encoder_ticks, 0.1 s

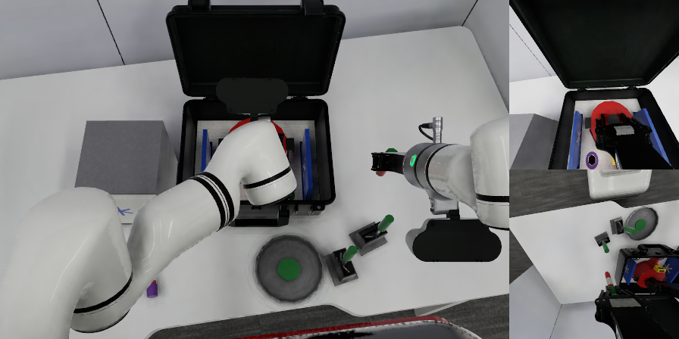R joints 53 70 -152 -115 39 72 -83, 385 -218 210, 49 -6 -87, 11 99 0, 19. L joints -80 -127 135 30 -27 -50 -68, 496 -21 117, 57 -4 -82, -10 -100 -1, 46. Camera 107 26 827, 42 -5 -91, -11 -99 0
2646,2843,315,735,2490,2864,1105,19,1138,598,3587,2395,1738,1482,1277,46

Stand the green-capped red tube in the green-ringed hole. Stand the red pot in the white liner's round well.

2646,2843,315,735,2490,2864,1105,0,1140,599,3586,2400,1737,1477,1277,46
